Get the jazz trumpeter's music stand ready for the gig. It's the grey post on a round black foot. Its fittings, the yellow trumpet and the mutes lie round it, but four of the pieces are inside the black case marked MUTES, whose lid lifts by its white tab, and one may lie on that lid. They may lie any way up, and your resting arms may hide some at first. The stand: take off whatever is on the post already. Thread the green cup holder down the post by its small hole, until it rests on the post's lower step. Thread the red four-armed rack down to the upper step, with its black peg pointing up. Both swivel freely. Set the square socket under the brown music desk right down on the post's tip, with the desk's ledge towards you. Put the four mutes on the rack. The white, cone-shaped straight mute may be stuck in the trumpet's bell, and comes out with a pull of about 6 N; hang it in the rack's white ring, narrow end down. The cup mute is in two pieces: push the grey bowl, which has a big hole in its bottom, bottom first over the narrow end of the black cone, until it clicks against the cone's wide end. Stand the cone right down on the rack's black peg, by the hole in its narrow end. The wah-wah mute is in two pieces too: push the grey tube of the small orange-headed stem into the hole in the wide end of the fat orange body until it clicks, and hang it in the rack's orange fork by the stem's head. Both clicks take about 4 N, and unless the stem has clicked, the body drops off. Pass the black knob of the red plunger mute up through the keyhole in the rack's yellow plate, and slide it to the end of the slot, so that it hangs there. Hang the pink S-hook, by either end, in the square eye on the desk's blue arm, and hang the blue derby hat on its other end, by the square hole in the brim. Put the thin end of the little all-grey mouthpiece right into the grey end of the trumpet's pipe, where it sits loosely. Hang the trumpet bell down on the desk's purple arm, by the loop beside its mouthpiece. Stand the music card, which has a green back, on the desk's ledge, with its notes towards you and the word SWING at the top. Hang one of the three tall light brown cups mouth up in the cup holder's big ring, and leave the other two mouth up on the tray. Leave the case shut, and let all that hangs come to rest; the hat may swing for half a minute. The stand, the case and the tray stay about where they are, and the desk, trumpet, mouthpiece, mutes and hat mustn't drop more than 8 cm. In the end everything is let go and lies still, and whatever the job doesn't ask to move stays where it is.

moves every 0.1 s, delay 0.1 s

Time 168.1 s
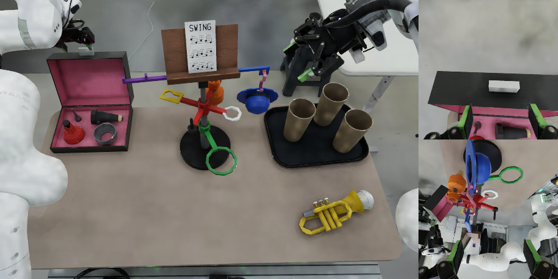C558 R553645386433573486531510405087e603619279 L391690456498594533599497516079e398650316

R487494476510492486500 L489500468490485495480
R486503481510491487500 L489507470491485495483
R483505482511491487500 L490509471492485495493
R481505481511491487500 L489509469492485495500
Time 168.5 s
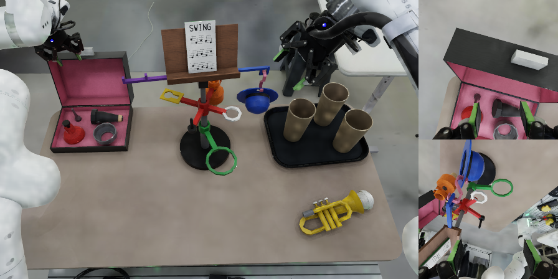C558 R547643378448585489544516412087e600616271 L387691444499598521593494536058e397645313

R480505481511491487500 L490510469491485495500
R479508484511491487500 L491513471492485495500
R478509485512491488500 L491514472493485495500
R477510484512491488500 L491515472493485495500
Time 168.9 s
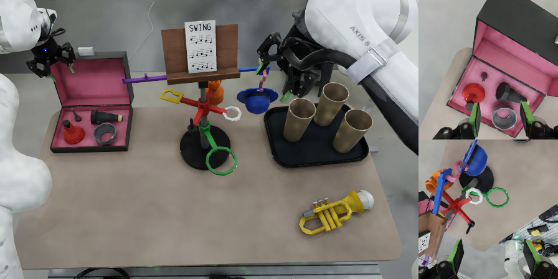C558 R536646369469595499562520424087e598613262 L382697431502600507580494560058e396639308

R478511485512491488500 L491517473493484495500
R476512486512491488500 L492520475493484495500
R475512487512491488500 L493520476494485495500
R475512487512492488500 L494518479495486495500
